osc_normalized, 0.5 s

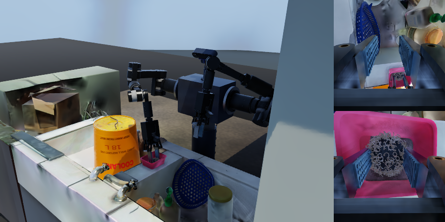R 538 27 29, 15 31 -94, 99 -3 15, 41. L 445 240 210, 24 0 -97, 97 1 24, 29. Base. Camera 1537 1024 818, -70 -63 -34, -67 74 0

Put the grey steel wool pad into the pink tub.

[0.004, 0.003, -0.017, -0.001, 0.004, -0.010, -0.33, 0.000, 0.000, 0.000, 0.000, 0.000, 0.000, 0.26, 0.000, 0.000, 0.000]
